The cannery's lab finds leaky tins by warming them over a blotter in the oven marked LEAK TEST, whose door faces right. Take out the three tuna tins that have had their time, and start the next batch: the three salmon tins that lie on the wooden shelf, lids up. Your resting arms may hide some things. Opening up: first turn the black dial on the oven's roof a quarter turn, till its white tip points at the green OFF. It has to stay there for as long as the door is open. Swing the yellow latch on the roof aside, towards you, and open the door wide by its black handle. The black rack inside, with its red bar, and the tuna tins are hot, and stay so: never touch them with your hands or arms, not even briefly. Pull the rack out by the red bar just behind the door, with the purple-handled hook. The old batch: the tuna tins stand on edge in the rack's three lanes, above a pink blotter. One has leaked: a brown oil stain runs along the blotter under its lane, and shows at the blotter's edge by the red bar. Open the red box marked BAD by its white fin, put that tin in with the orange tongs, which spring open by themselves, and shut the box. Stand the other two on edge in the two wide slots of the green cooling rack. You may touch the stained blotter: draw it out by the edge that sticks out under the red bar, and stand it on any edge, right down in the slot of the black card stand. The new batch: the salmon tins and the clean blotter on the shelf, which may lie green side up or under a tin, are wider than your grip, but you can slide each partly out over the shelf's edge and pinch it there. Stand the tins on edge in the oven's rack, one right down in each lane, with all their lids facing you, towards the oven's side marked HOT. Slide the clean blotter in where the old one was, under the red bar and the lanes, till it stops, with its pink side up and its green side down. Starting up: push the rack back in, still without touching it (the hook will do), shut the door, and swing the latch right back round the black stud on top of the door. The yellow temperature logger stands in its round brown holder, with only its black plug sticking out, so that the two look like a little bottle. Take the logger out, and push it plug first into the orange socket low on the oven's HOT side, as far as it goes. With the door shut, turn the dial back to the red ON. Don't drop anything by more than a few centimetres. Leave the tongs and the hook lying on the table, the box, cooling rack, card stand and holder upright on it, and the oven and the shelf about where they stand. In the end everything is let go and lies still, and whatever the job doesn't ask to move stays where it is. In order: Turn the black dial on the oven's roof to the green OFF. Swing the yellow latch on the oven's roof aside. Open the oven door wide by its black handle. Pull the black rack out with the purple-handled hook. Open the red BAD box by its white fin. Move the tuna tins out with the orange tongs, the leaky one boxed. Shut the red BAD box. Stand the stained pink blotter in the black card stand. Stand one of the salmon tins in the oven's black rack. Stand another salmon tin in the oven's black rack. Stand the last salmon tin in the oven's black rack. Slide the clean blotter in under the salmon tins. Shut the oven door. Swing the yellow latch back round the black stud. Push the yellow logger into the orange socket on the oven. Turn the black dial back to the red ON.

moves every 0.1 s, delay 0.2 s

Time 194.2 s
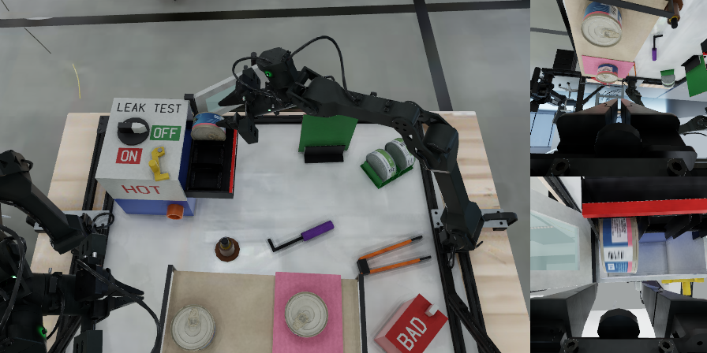C564 R472700391409541501496495400052 L450673281574567508486504599000

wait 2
L504507494502501502500
L513525477506503506500
L523550460511506511500
L530571451514508515500
L529581455514509517500
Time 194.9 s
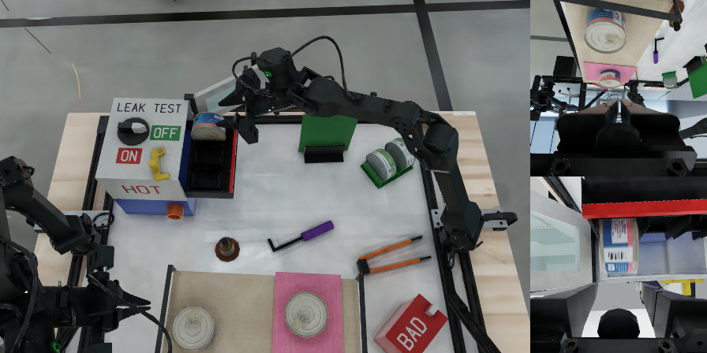C564 R472701391409541501496495400052 L455683273569572511490495599000

L523575466511508515500
L514551480507505510500
L506521492503502504500
L501503498
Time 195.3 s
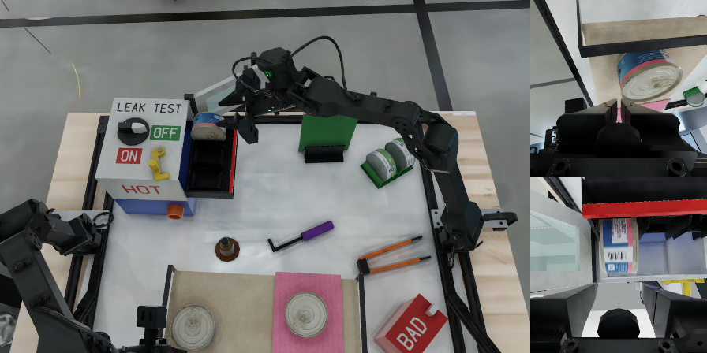C564 R472701391409541501496495400052 L464713259554582517503478597000

L500499500
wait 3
L500505500
L500512500
L500515499
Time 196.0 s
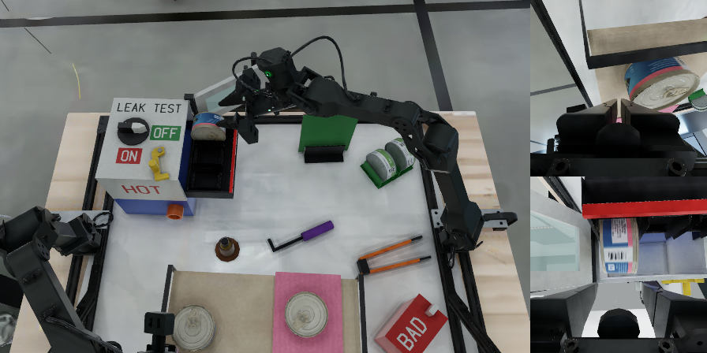C564 R472701391409541501496495400052 L464714259554582517504477597000

L500511500
L501508505
L501507510
L502506511
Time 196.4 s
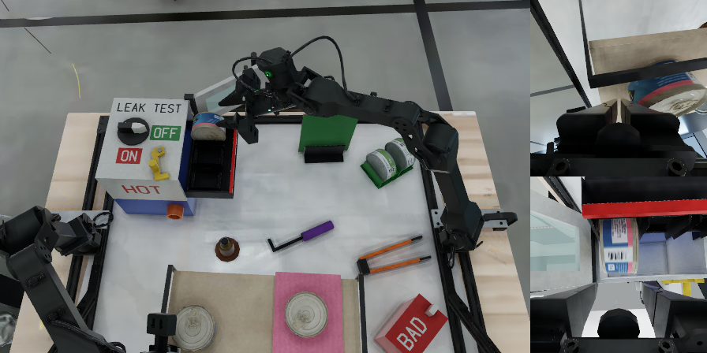C564 R472701391409541501496495400052 L464719260554582517503477597000

L502503512
L502501514
L503500515
L502501510
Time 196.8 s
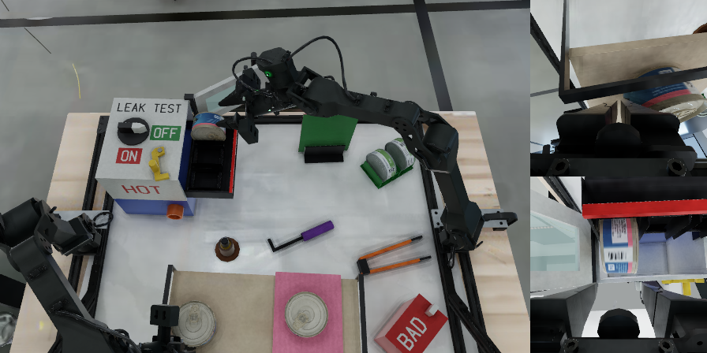C564 R472701391409541501496495400052 L465721265554582517503478597000

L501500510
L502500513
L502500514
L502500510
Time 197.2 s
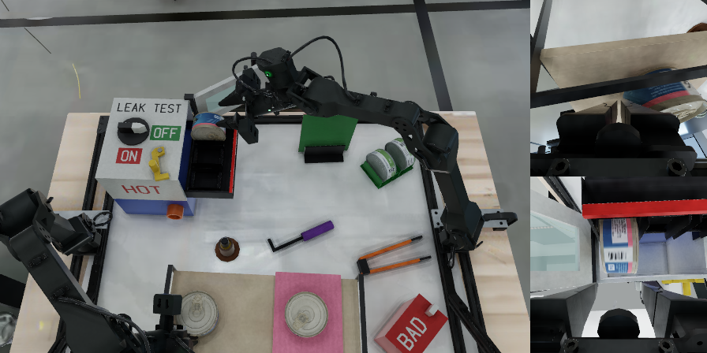C564 R472701391409541501496495400052 L466721270554583517503478597000

L502500510
L502500513
L502500515
L502500511
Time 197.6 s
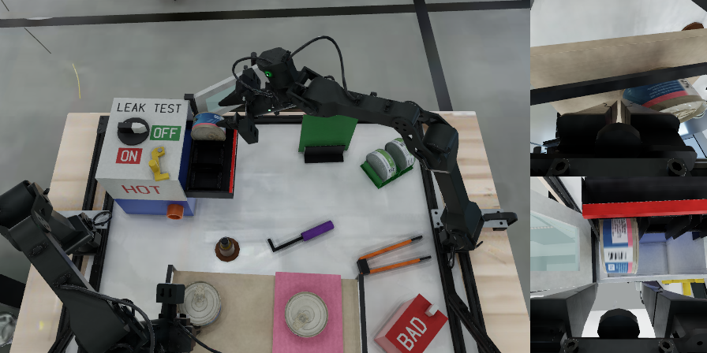C564 R472701391409541501496495400052 L466720274554583517503478597000

L502501511
L502500512
L502500515
L501500511
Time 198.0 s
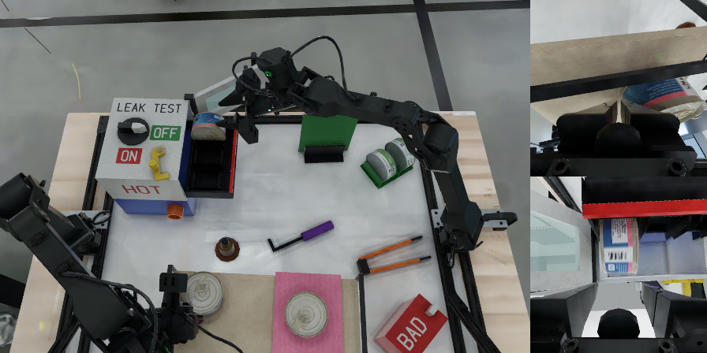C564 R472701391409541501496495400052 L467721279554583517503478598000

L501501511
L503500512
L503501514
L502500511
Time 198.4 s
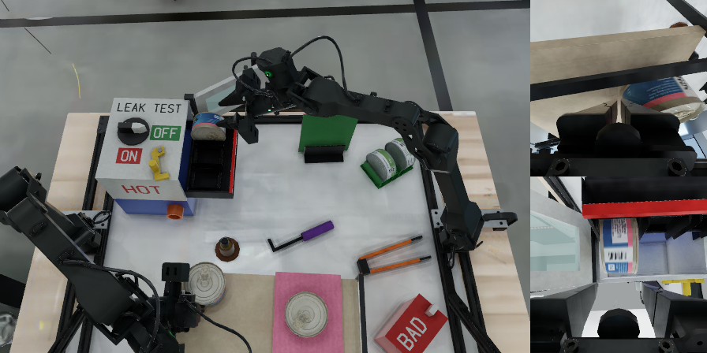C564 R472701391409541501496495400052 L468721284554583517503478598000

L500500505
hold
L499485497
L498468494
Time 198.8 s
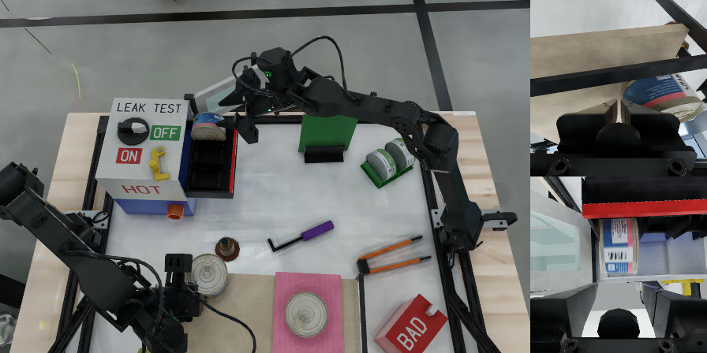C564 R472701391409541501496495400052 L468721287553583517503478598000

L486459495
L473461499
L463466500499500498500
L458470500
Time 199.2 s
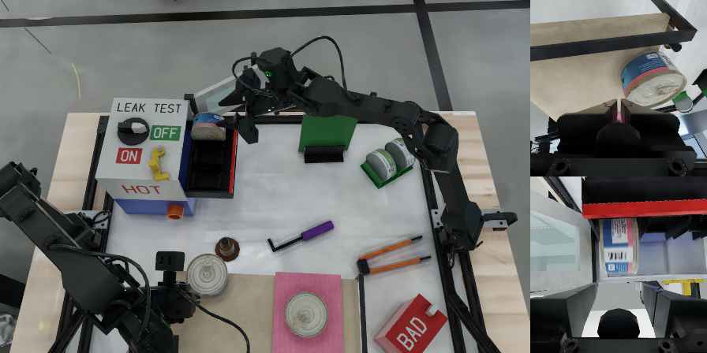C564 R472701391409541501496495400052 L463707285554583516504478597000

L456471501498500498500
L456471501
L474483500
L492494500
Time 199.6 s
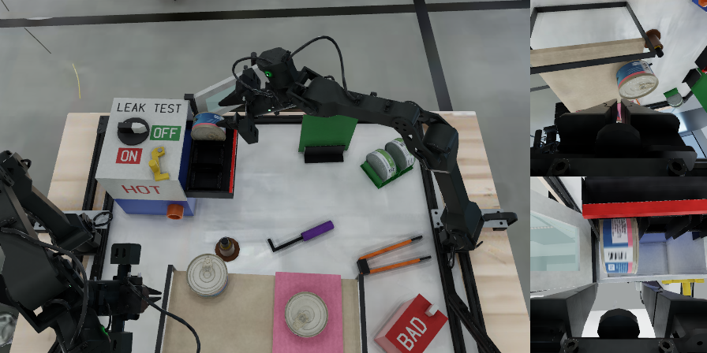C564 R472701391409541501496495400052 L446694285556581515503480598000

hold
hold
hold
hold
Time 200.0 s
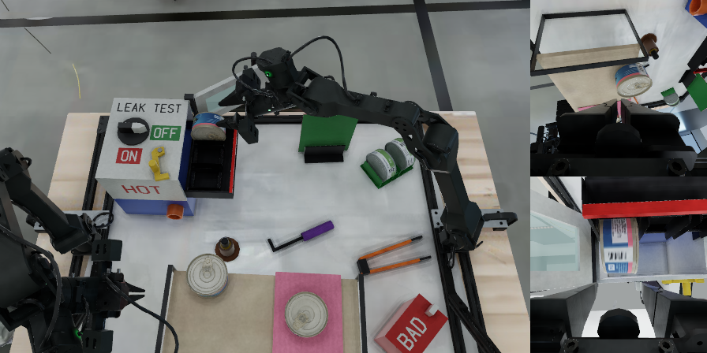C564 R472701391409541501496495400052 L444693286556581515503480598000

R510489487493501502516
R519478473486501503516
R525473467482502504510
R525472467482502505500
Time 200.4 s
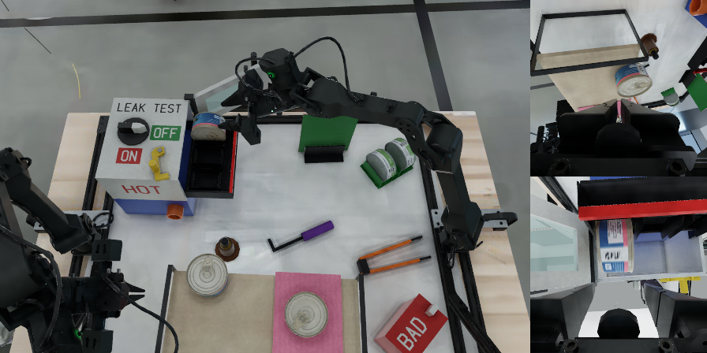C564 R476697386408540499495486401067 L444693286556581515503480598000

R525474467482502505500
R525474468482502504500
R515484481489501503500
R505494494496500501500
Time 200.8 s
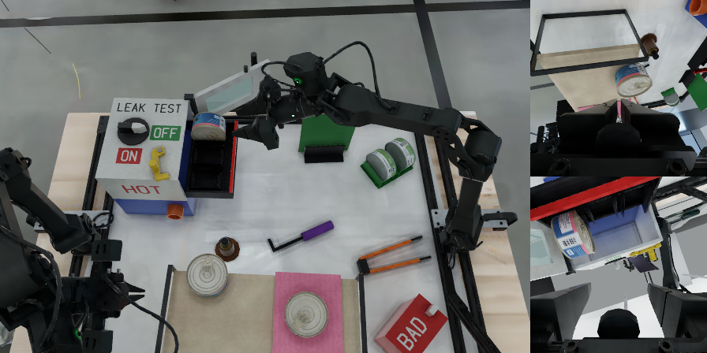C564 R486686373406533494493463408068 L444693286556581515503480598000

hold
hold
hold
hold
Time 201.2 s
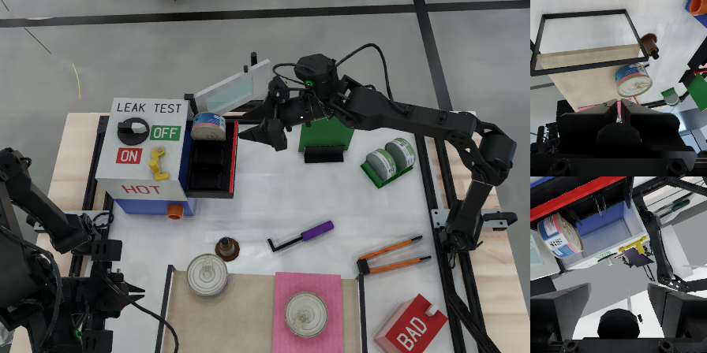C564 R487684372405532493493459409068 L444693286556581515503480598000

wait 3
R499502499
R495504495497500501500
R490509490494500501500
R486512484490500502500
R483516479487500502500
R481519473484500502500
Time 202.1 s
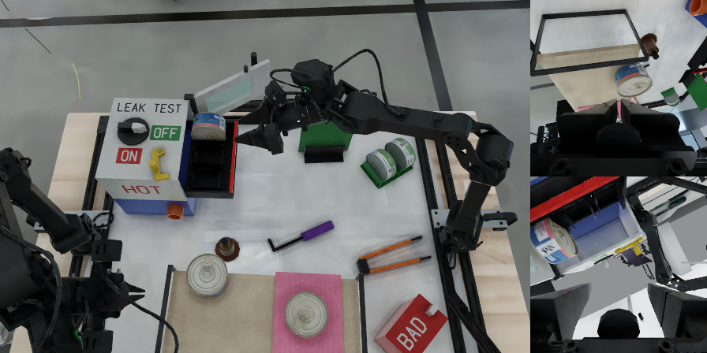C564 R484687368405529490494453412068 L444693286556581515503480598000

R481521468482500502500
R482523464480499502500
R483523461479499502500
R485524457478498502500
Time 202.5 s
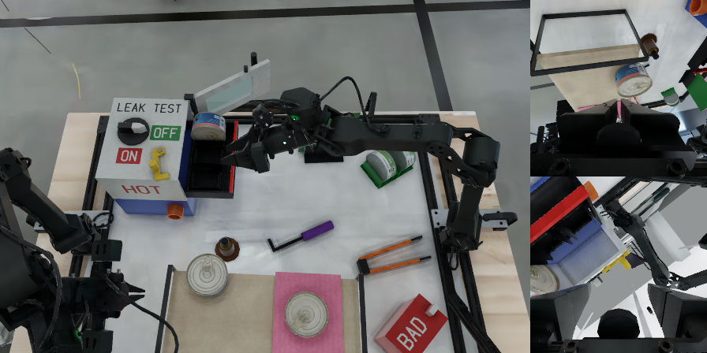C564 R476695356404523485496433426068 L444693285556581515503480598000

R489523453477497502500
R493523453476497501500
R497523453475497500500
R500520454476496500500
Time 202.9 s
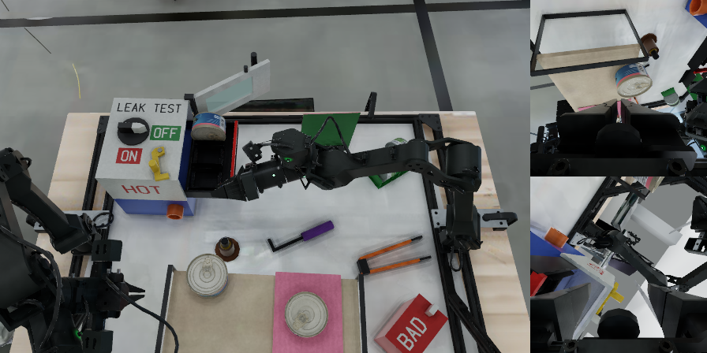C564 R472704337404515476499413450068 L444693285556581515503480598000

R504519457478496500500
R506516460479495500500
R508515465481496499500
R509513470484496498500
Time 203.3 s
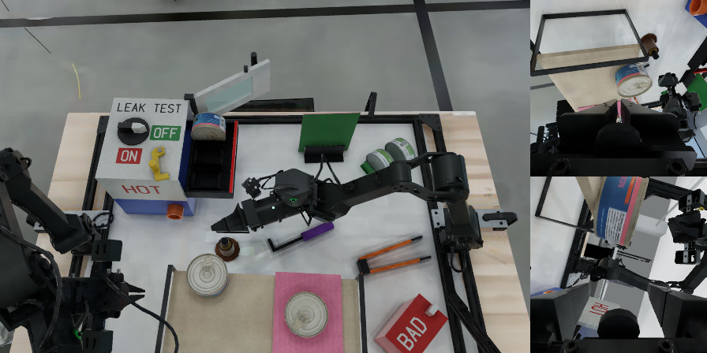C564 R473712319405506468501402479068 L444693285556581515503480598000

R508510476487496498500
R506507482490497499500
R504504490494499500500
R503502496
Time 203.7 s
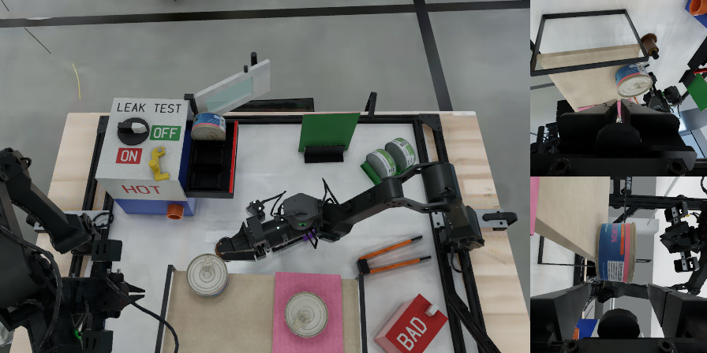C564 R476716309407501463499400499068 L444693285556581515503480598000

hold
hold
hold
hold
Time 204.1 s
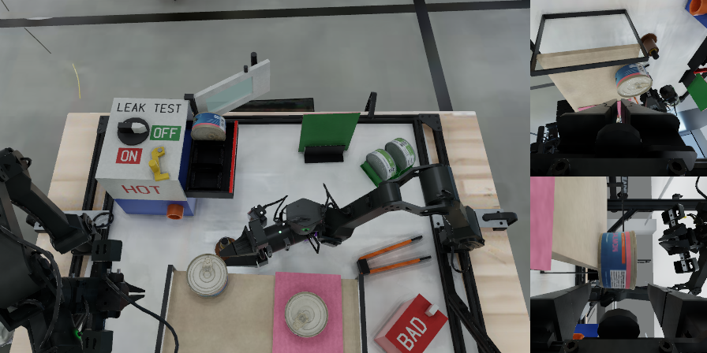C564 R476716308407500463499400501068 L444693285556581515503480598000

R497500498
R494500498
R493499497
R493500497
R494500498
R495500498
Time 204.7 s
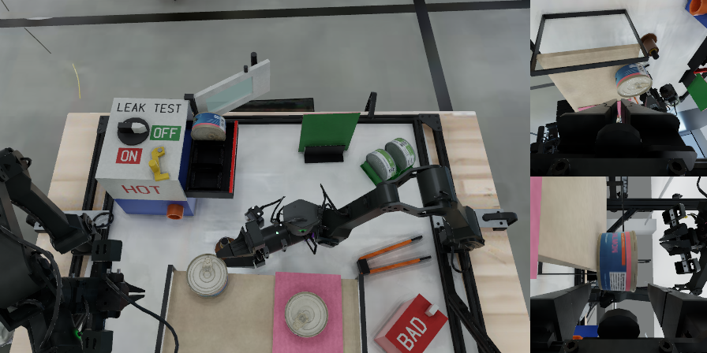C564 R474716308407500463500400501068 L444693285556581515503480598000

R496500499
R496500499
R495500499
R494500498
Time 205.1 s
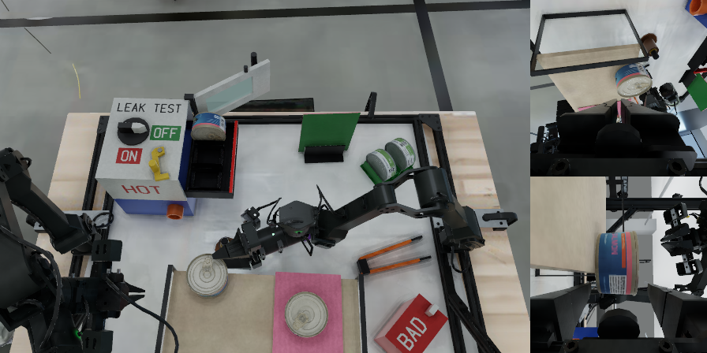C564 R472716307407500463500400501068 L444693285556581515503480598000

R495500498
R495500499
R495500499
R495500498
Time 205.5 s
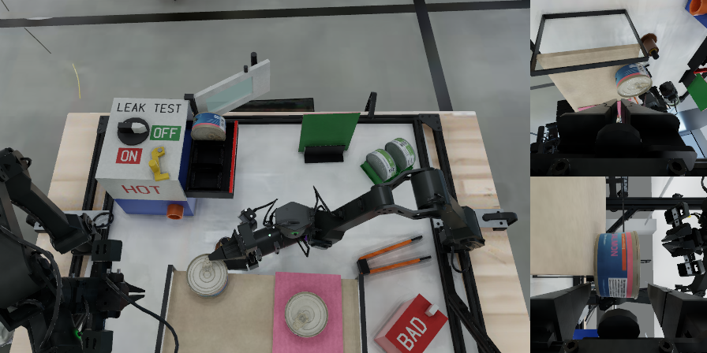C564 R470716306407500463500400501068 L444693285556581515503480598000

R495500497
R496500499
R498500499500500500460
R499501499500500500460
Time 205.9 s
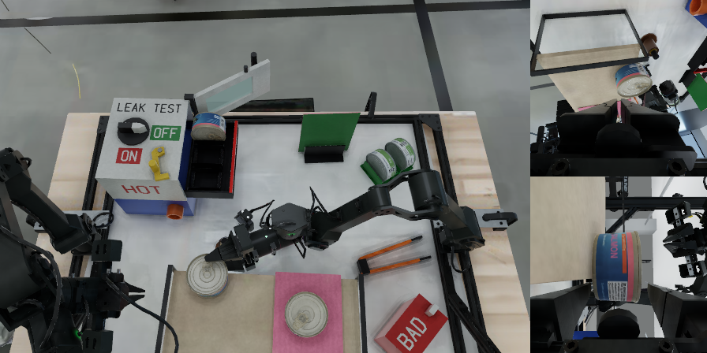C564 R469716306407500463500400501068 L444693285556581515503480598000

R499500500500500500460
R500498500500500500460
R500500500500500500460
R500500500500500500460
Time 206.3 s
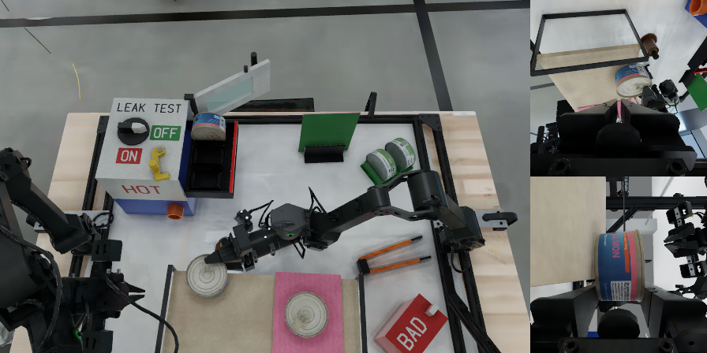C564 R468716306407501463499400501043 L444693285556581515503480598000

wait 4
R500479505502500500490
R500458510505501500490
R500449521511502501490
R500451529516503501490
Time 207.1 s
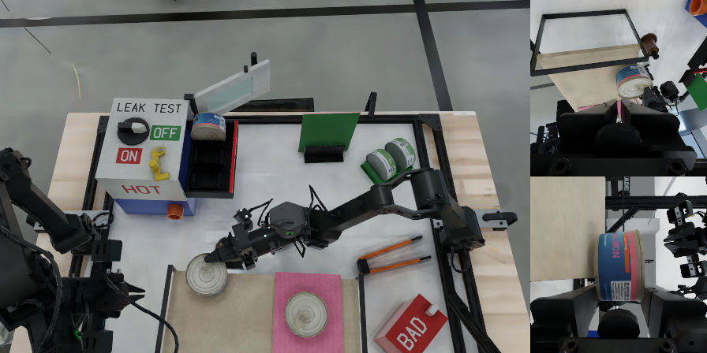C564 R468710308407503464497400498043 L444693285556581515503480598000

R499456534518504500490
R499455534518504500490
R499454534518503500490
R500454534518503501490
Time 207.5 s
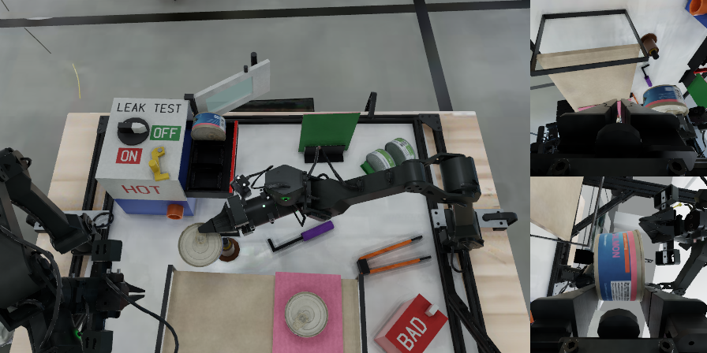C564 R467692320405511469497403475043 L444693285556581515503480598000

R500456533518503500490
R499455534518504500490
R500471521533499506490
R500489506548494512490
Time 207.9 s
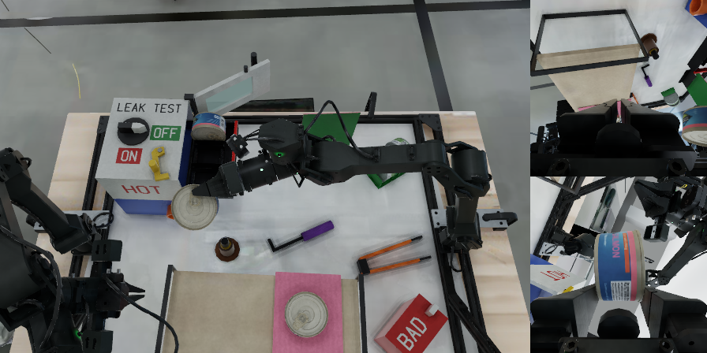C564 R467674334405519476495412452043 L444693285556581515503480598000

R500500499557491514490
R500499499557491514490
R500498500534495509490
R500498500511499503490
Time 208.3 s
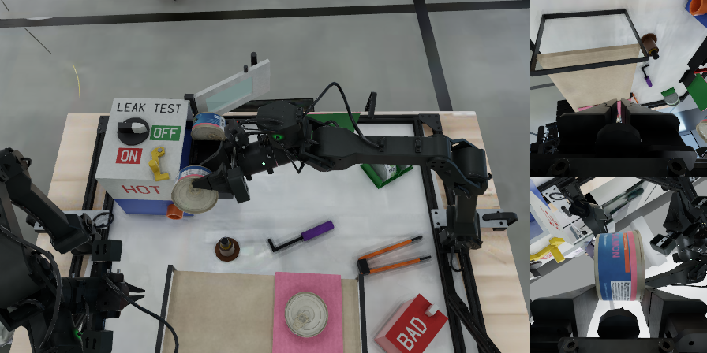C564 R467672336404519477515466407043 L444693285556581515503480598000

R500498500
R500497500
R500496499
R500497500
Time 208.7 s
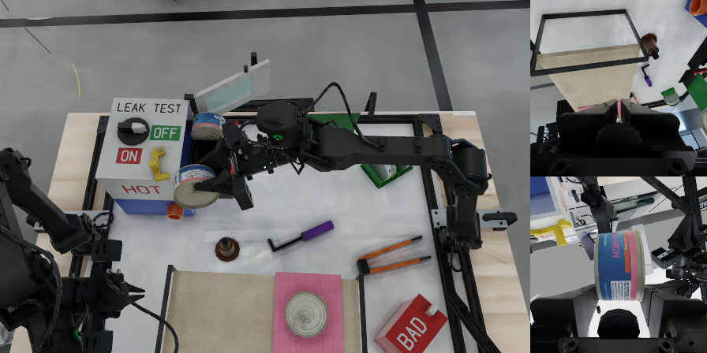C564 R467672336404519478517475405043 L444693285556581515503480598000

R500497500
R501498500
R501498500
hold
R500497500
R500497500
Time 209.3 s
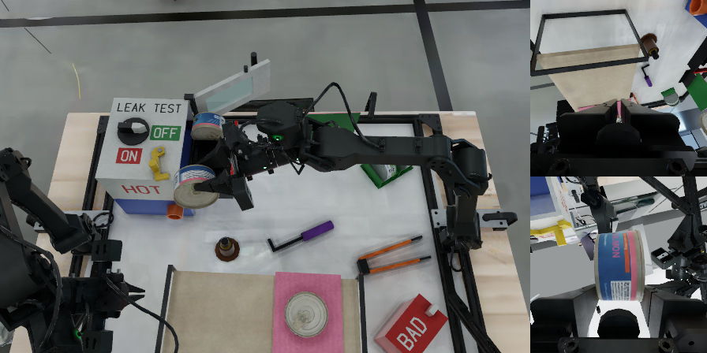C564 R467672336404519477518475405043 L444693285556581515503480598000

R500497500
R500497500
R500497500
R500497500
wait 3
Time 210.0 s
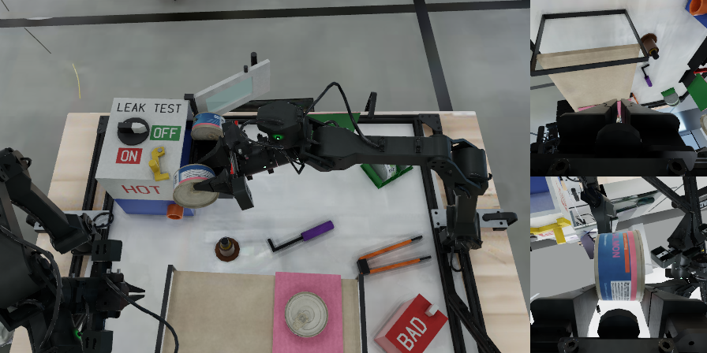C564 R467671336404518478518476405043 L444693285556581515503480598000

hold
R498509512502502498490
R494530540507507491490
R493555573512512483490
R500569590514513478490
R508565582513511479490
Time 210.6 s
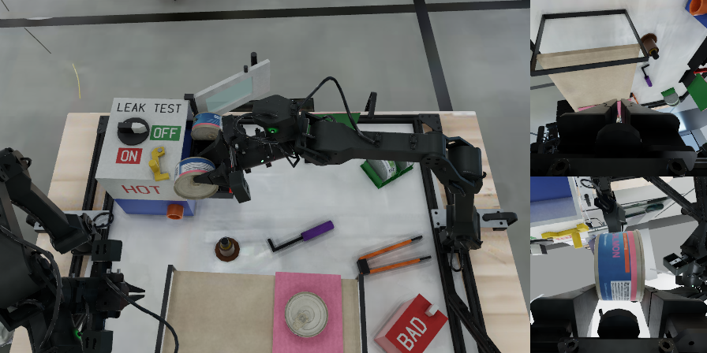C564 R465682350406531487508483402043 L444693285556581515503480598000

R510544555508507485490
R505518522503502494490
R500503503
hold
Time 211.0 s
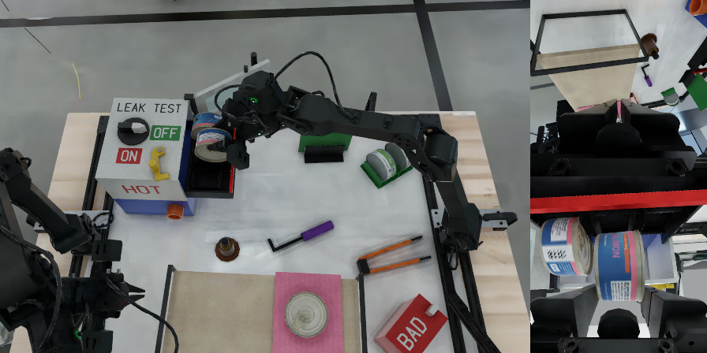C564 R469701375414551502494495400043 L444693285556581515503480598000

hold
hold
hold
R499501501
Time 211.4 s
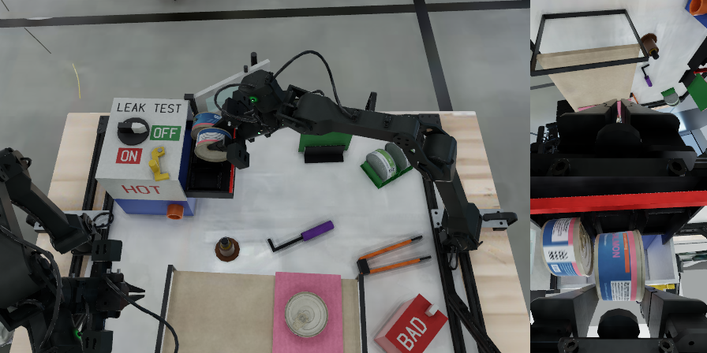C564 R468700374414551501495495400043 L444693285556581515503480598000

R496502501
R495501501
R496501501
R495500501
R495501501
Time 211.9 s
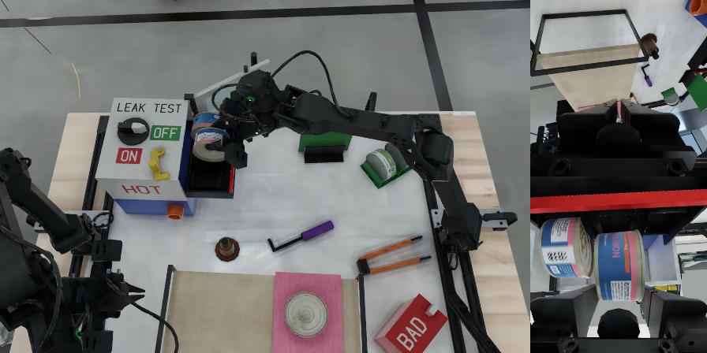C564 R467701374414551501495495400043 L444693285556581515503480598000

R495501502
R496500501
R498501500
R499504500
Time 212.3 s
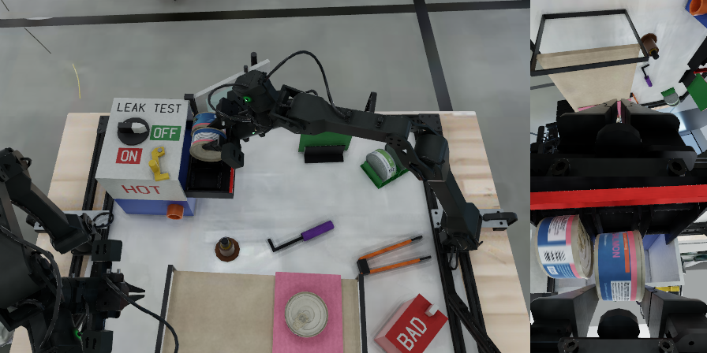C564 R465702375414551501496495400043 L444693285556581515503480598000

R499505501
R499504501
R499505500
R499505500
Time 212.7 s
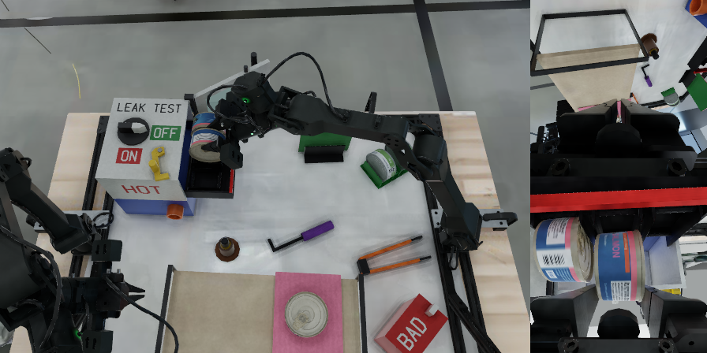C564 R464703375414551501496495400043 L444693285556581515503480598000

R499506500
R499505501
R499503501
R499504500
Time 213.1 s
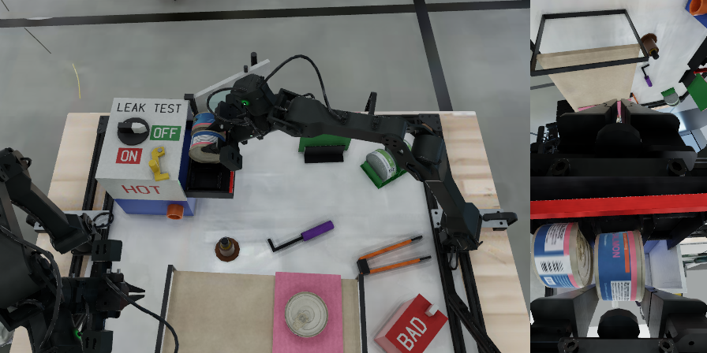C564 R464705375414551501496495400043 L444693285556581515503480598000

R499504500
R499505500
R499505500
R499506501
